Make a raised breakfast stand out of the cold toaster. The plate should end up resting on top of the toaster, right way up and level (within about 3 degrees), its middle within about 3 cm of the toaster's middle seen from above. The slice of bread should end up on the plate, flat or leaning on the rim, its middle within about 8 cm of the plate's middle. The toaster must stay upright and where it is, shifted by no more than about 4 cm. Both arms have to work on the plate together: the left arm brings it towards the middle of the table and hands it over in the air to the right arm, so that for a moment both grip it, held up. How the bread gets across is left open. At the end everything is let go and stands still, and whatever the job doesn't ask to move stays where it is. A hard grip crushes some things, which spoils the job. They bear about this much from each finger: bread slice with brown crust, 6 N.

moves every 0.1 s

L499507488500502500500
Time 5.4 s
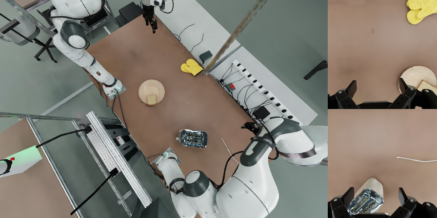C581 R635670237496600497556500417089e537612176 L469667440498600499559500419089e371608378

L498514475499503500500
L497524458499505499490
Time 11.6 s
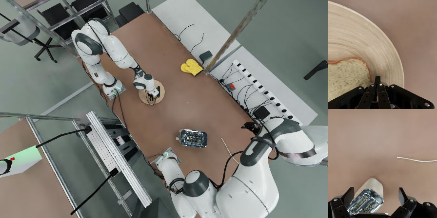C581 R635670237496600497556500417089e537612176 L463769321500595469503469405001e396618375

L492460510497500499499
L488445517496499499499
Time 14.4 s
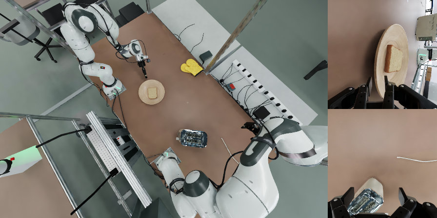C581 R635670237496600497556500417089e537612176 L445759385526558422521418447030e371619407

L503502504495501495500
L502502504495500495500
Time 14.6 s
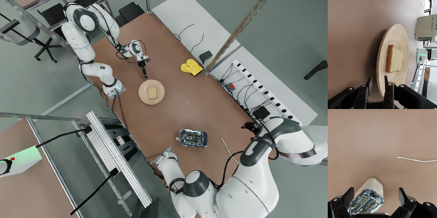C581 R635670237496600497556500417089e537612176 L445760386526556422521417448030e371620410

L502502504495500495500
L502500502496501495500
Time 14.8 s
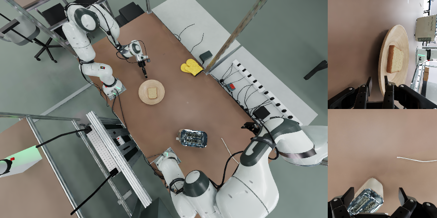C581 R635670237496600497556500417089e537612176 L445762387526555421522417449030e371622412

L503497501497501495500
L504495499497501495500
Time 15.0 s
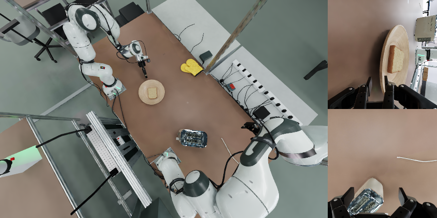C581 R635670237496600497556500417089e537612176 L445762387527555421521416449030e371623413

L503494499498501495500
L502493499498501495500
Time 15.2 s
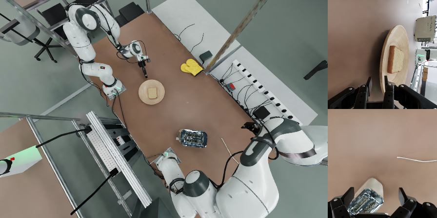C581 R635670237496600497556500417089e537612176 L445762387527555421521416449030e371623413

L502493499498501495500
L502494499498501496500
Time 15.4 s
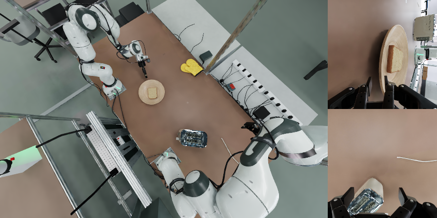C581 R635670237496600497556500417089e537612176 L445762387527554420519416450030e371623413

L503495499498500497500
L503497499
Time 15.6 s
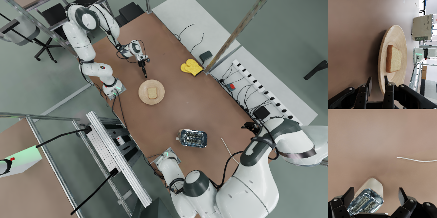C581 R635670237496600497556500417089e537612176 L445761387528553420517415450030e371623413

L503498498
L502499498
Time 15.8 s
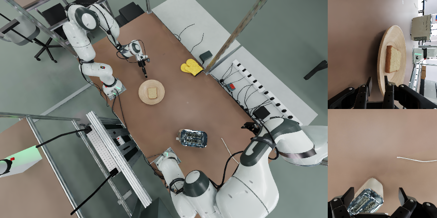C581 R635670237496600497556500417089e537612176 L445761387528552419517415451030e370623414

L502500499
hold
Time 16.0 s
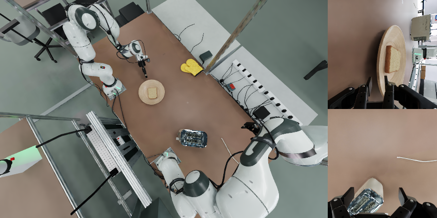C581 R635670237496600497556500417089e537612176 L446761387528552419517414451030e370623414

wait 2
L503505492
L506510484501499501500
L508515478
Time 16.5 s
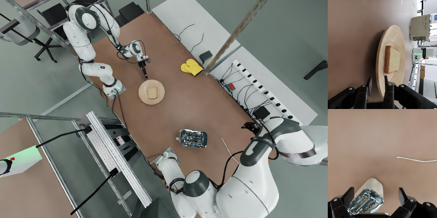C581 R635670237496600497556500417089e537612176 L446761385528551419516414452030e371624415

L509518475
L506518475
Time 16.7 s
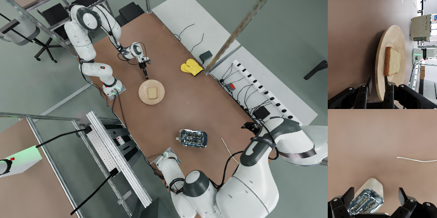C581 R635670237496600497556500417089e537612176 L448763382528551419516414452030e372625416

L503515482
L501513486
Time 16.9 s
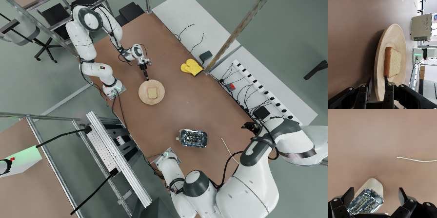C581 R635670237496600497556500417089e537612176 L449765379528551418516414452030e373626417

L500511489
L500511489
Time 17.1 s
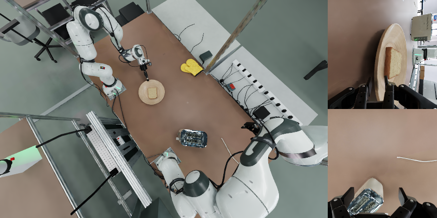C581 R635670237496600497556500417089e537612176 L450765379528551418517414452030e374627418

L500511488
L500511487
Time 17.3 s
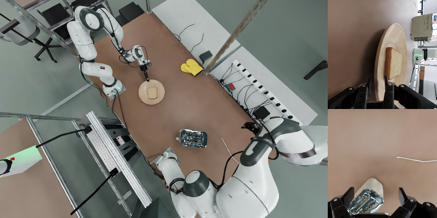C581 R635670237496600497556500417089e537612176 L450766377528550418517414452030e374628418

L500511487
L500510488
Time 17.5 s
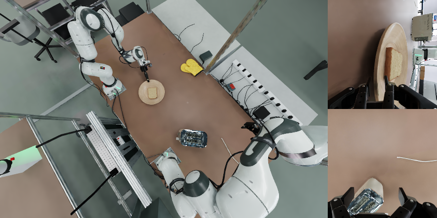C581 R635670237496600497556500417089e537612176 L451767376528550418516414452030e375628419

L499509491
L497507494
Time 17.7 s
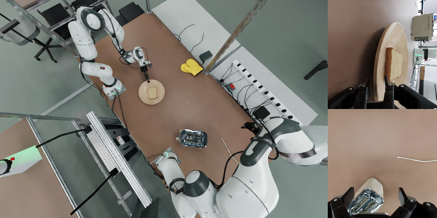C581 R635670237496600497556500417089e537612176 L451767375528550418516414452030e375629419

L497506496
L497505497503499501500
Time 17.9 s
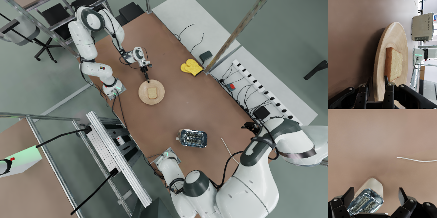C581 R635670237496600497556500417089e537612176 L451768375528551418517414452030e375629419

L497505497503499501500
L496505496
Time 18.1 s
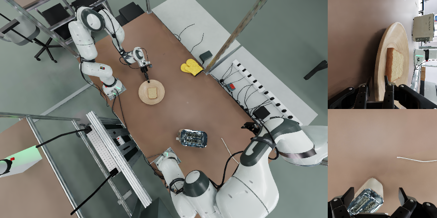C581 R635670237496600497556500417089e537612176 L451768375529551419517414452030e376629419

L496503497
L497501499
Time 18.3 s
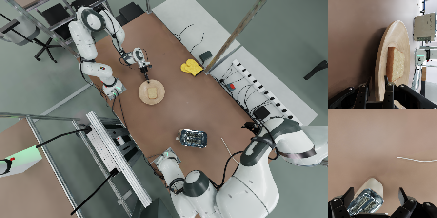C581 R635670237496600497556500417089e537612176 L451769374528552419517415451030e376629419

L498499501
L499498502
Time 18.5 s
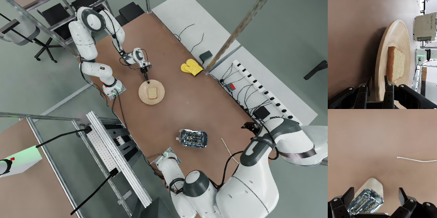C581 R635670237496600497556500417089e537612176 L450769374528552420518415451030e376629419

L499498502
L499498502
L498498501
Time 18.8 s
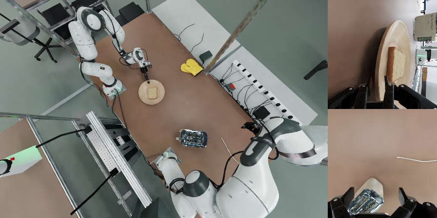C581 R635670237496600497556500417089e537612176 L451769374528553420518415450030e376629418

L498499501
L499499500
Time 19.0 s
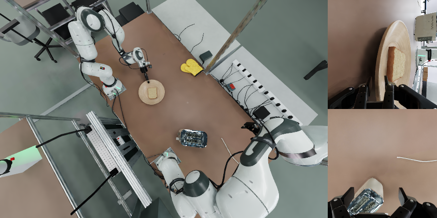C581 R635670237496600497556500417089e537612176 L450769374528553420518415450030e376628418

hold
hold
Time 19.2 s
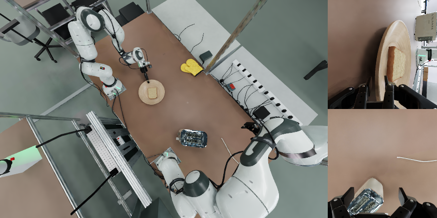C581 R635670237496600497556500417089e537612176 L450769374528553420518415450030e376628418

hold
L500499499499500500470
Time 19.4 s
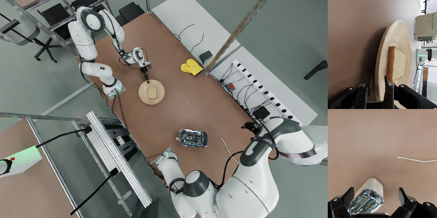C581 R635670237496600497556500417089e537612176 L450769374528553420518415450030e376628418

L500499500499500500470
L500499500499500500471
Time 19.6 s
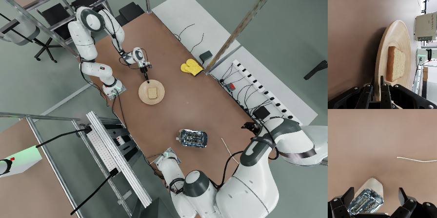C581 R635670237496600497556500417089e537612176 L450769374528553420518415450012e376628418

L500499500499500500487
L500499500499500500491
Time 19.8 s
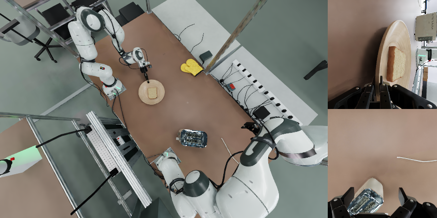C581 R635670237496600497556500417089e537612176 L450769374528553420518415450010e376628418

L501498499499500500491
L501498499499500500491
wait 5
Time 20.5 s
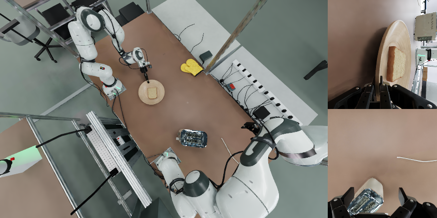C581 R635670237496600497556500417089e537612176 L450769374528553420518415450010e376628418

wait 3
R490504506503500502500 L502493501
R480508513505500503500 L502486501
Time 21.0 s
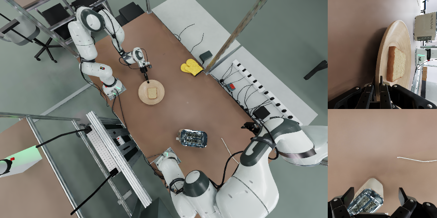C581 R634670238495600498556501417089e537612176 L450768374528552419518415451010e376628417

R465514523509500506492 L504475500
R453518530513500507492 L505466501
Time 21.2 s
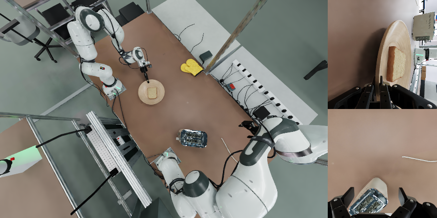C581 R630673242491600502556506418085e536611176 L451766374528552419517414451010e376626415

R442520534515500509487 L508455499
R436520534517500509495 L509448498
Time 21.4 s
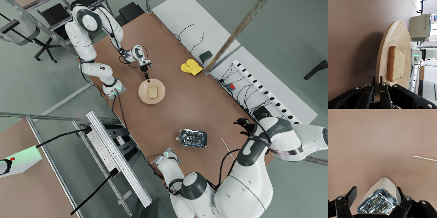C581 R623677248486599509556515419078e534610175 L453759373528551418516414452010e375622411

R432520533517500509490 L516448494502496501491
R432521533518500509495 L521451491503494501491
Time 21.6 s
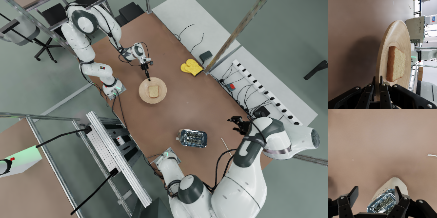C581 R614680254480597517555525420073e530609173 L457750372530550419517413453010e374618404

R432522532518500509489 L528458488503492502491
R432522532519500510494 L532464486503492502491
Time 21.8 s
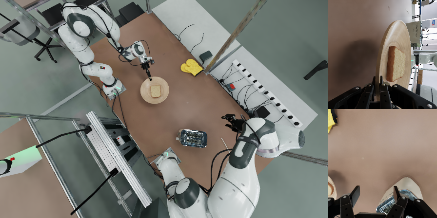C581 R605684260475593526553535423068e527608171 L462744370532551420518414453010e373614396

R433522532519500510489 L536467486502491502491
R434522532518500509495 L540468486501491501491
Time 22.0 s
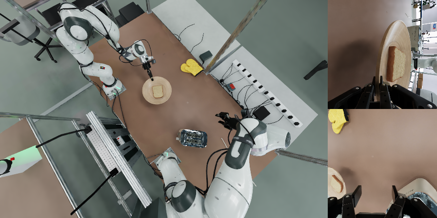C581 R596687266469589534550546427062e524608169 L467739367535551422521414453010e373612390

R435521532518500509490 L545467487501490501491
R435521532518500509494 L549466488501490501491
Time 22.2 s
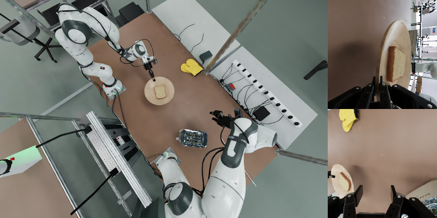C581 R586691271464583542547555431057e522607168 L473734363538551423523414454010e373611385

R436520532518500509489 L552465489501489500491
R437520532518500509494 L554465490502489500491
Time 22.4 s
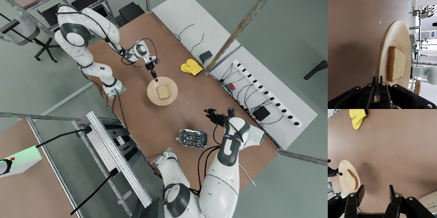C581 R577695277459577549544564437051e520607168 L479729360541551424525414456010e373610381

R438520532518501508489 L553466491502489500491
R439520532518501508494 L552467493502489500491
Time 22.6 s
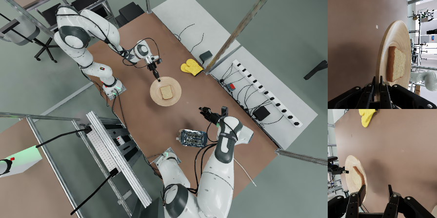C581 R568698283454570555540572443046e520607168 L486724357544551426527414456010e374609378

R442519529516501508490 L548470495502489500491
R446517527515501507495 L545473498501490500491
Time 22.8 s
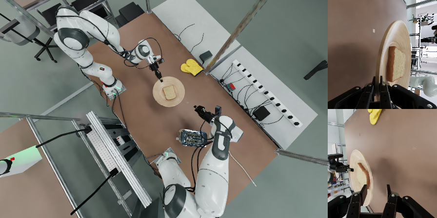C581 R558701288451562561536578449041e519607168 L492720354546552428528414457010e374609376

R456514524513501506493 L538477501501491500491
R464513521511501505500 L533480503501491500491
